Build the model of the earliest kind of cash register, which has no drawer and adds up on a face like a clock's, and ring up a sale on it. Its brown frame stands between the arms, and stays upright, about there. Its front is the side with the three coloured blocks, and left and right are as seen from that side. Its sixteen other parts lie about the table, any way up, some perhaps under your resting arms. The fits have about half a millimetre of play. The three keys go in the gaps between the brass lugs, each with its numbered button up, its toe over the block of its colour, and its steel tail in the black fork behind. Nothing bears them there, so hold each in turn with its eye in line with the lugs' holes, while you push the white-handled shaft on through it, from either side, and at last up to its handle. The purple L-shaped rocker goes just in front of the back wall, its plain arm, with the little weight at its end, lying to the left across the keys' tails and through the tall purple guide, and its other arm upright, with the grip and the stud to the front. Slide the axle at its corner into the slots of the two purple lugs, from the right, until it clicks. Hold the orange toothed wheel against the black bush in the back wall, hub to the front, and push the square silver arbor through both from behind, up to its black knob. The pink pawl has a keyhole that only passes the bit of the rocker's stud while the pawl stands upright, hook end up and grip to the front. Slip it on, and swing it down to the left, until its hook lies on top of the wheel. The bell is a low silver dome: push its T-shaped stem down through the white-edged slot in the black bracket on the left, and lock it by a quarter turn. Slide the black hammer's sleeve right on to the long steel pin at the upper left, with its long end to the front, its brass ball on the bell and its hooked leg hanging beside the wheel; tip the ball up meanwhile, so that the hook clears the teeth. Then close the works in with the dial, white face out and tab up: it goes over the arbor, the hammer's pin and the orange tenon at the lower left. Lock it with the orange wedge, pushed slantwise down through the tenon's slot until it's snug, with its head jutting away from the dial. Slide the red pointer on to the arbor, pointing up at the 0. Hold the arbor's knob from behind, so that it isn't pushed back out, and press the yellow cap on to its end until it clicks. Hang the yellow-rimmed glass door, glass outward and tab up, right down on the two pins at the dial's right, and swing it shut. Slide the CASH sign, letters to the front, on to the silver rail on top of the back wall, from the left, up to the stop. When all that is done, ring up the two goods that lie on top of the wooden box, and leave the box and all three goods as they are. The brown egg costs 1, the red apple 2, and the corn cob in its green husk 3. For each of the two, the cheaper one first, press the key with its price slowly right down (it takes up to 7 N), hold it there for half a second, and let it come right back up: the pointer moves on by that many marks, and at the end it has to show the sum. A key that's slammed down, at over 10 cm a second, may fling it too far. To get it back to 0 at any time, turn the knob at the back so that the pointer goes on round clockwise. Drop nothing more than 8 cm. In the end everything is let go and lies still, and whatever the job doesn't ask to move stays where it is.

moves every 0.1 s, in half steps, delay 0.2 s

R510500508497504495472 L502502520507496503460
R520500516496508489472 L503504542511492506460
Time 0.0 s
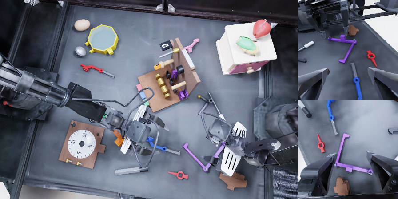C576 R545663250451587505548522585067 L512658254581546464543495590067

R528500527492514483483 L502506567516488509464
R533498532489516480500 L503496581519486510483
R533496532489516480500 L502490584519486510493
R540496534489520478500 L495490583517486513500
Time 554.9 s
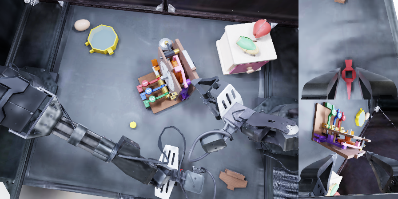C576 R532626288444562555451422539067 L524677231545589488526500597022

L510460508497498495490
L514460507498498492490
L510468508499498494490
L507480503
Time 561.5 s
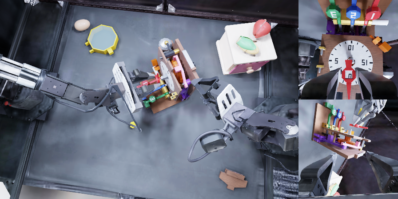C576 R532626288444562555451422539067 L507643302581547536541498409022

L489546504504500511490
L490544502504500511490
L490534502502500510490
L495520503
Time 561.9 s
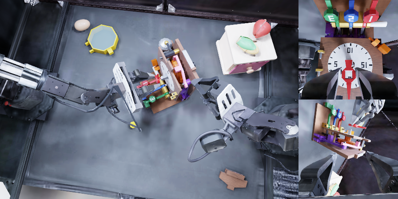C576 R532626288444562555451422539067 L506645302580548536541501409022

L497510503
L496508501
hold
hold
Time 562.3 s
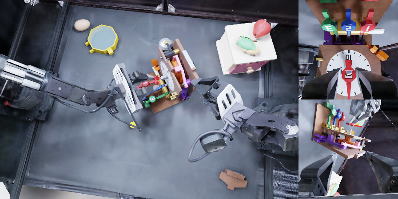C576 R532626288444562555451422539067 L505648303578551536541503409022

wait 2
L505502503
L511500506502502500490
L516500507
L518496506
L519492504
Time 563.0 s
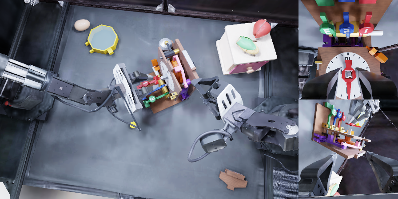C576 R532626288444562555451422539067 L505650303578552536540504408022

L519488502501500496490
L518488500
L518488500
L519486502
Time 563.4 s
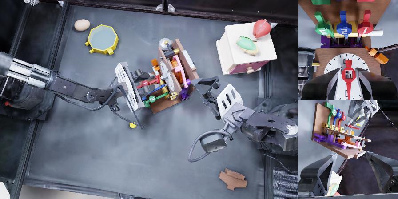C576 R532626288444562555451422539067 L507650304578552536540505408022

L519486502
L517488502
L516488501
L515488501
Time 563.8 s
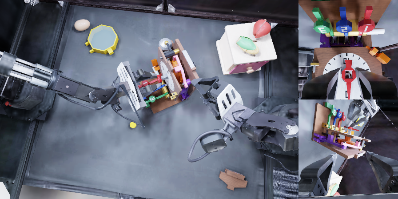C576 R532626288444562555451422539067 L508650305578551537540505408022

L515488501
L512488499
L510486500
L510486500
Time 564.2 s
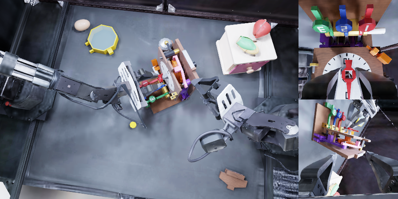C576 R532626288444562555451422539067 L509651305578552536540505408022

L510486498
L508488498
L504494501
L502496500
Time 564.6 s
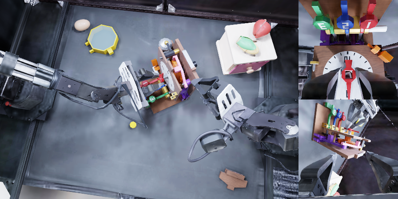C576 R532626288444562555451422539067 L510650305578551536540504408022

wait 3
L500498498
L500494498
L497496497
L500494498
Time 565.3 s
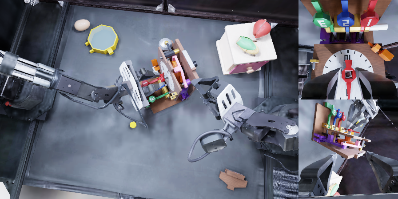C576 R532626288444562555451422539067 L510649305578550537540504408022

L502494498
L501494496
L500494498
L499494496
L502494498
L502494498
L500496498
L500496498
hold
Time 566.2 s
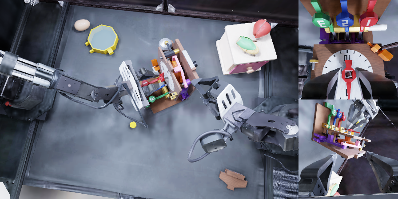C576 R532626288444562555451422539067 L510649305578551537540504409022

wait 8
L502500500
L504502501
L506502501
L507502503
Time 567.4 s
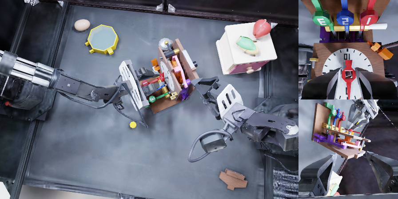C576 R532626288444562555451422539067 L510648305578550537540504408022

L507504505
L510506506
L509506504
L508504507
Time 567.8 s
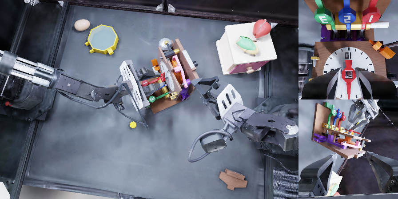C576 R532626288444562555451422539067 L511648305579550536540504408022

L504504507
L506504507
L504504507
L506504507
L503504505
L503502503
hold
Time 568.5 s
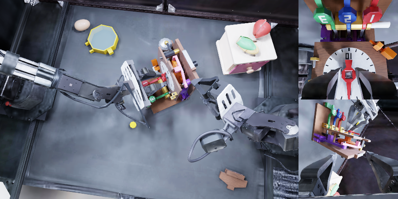C576 R532626288444562555451422539067 L512648305579550536540504408022

hold
L498502502
hold
hold
L498502502
L496502501
hold
L498502502
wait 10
R517498513499502506460
R534494525497504513460
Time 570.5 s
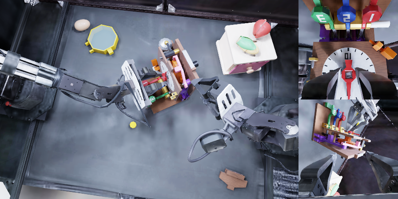C576 R532626288444562555451422539067 L512648306578550536540504408022

R552494542496508517460
R563492554496512519466
R565494553496512517478
R563502556494508518495
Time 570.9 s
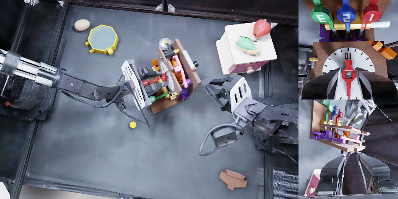C576 R538624292441559555459419542013 L512648306578550536540504408022

R560512561492506518500
R540516544494504510500
R519530531493500508500
R503544522493492508500
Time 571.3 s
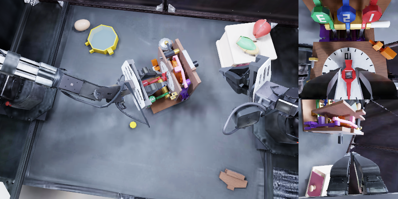C576 R548623302437554556471417547000 L512648306578550536540504408022

R487562527490488508500
R473572526487486507500
R475562516489490504500
R475562518487490507500
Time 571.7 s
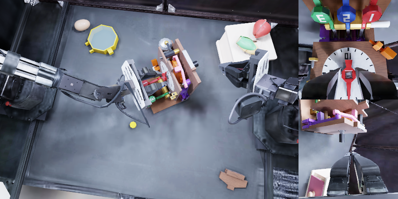C576 R548630307431552550473417548000 L512648306578550536540504408022

R476562520486490509500
R485554524488494509500
R493542526488498513500
R495534526491500514500
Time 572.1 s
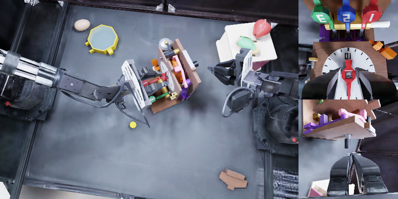C576 R544639310425551542474419552000 L512648306578550536540504408022

R500530529491502516500
R503526524493504514500
R504522518492504512500
R505516515494504510500
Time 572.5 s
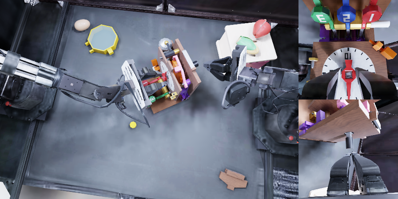C576 R542643314420546539480419555000 L512648306578550536540504408022

R507514515495504507500
R510514516497504507500
R509514514497504507500
R509512514495506507500
